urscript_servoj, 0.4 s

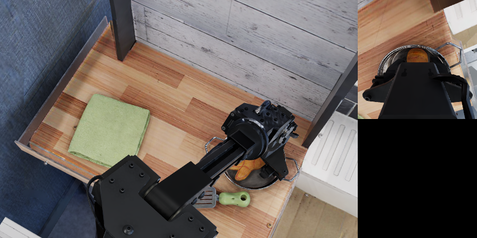R joints -13 25 14 0 47 11, 339 -81 17, 0 0 -100, -41 -91 0, 37. Camera 74 -89 769, 33 18 -93, 48 -87 0
servoj([-0.2327, 0.4438, 0.2495, -0.0021, 0.8174, 0.1896])
rq_move(65)

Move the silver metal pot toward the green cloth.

servoj([-0.2034, 0.3895, 0.1910, -0.0041, 0.9384, 0.2292])
rq_move(63)
